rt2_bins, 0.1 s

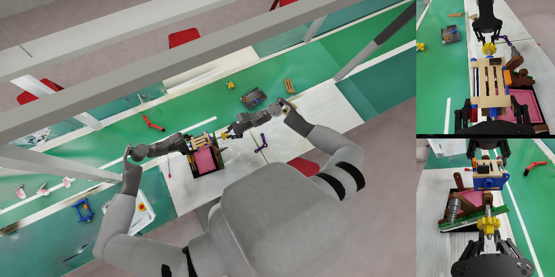R 342 -124 132, 11 85 -51, 99 -12 1, 18. L 373 53 151, -10 -86 -50, -99 12 0, 68. Camera 129 95 1014, 26 -13 -96, -45 -89 0

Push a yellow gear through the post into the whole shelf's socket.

0 128 128 128 128 128 128 255 129 128 128 132 127 128 160
